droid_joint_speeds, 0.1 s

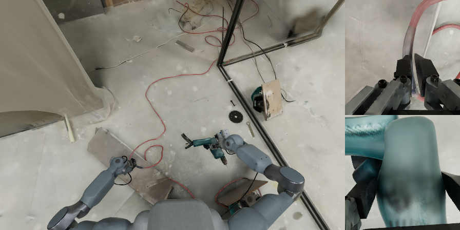R joints -6 35 -60 78 95 -41 10, 500 -297 147, 22 19 -96, 24 -96 -13, 75. L joints 54 -36 9 -99 -141 -4 -56, 385 268 133, 21 -15 -97, 86 -43 26, 8. Camera 78 17 1524, 45 -1 -90, -3 -100 0

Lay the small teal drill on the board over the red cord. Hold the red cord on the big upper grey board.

[-0.17, 0.20, 0.16, 0.46, 0.80, 0.30, 1.18, 0.66, 0.62, 0.50, -0.15, -0.27, -0.22, 0.25, 0.70, 1.00]
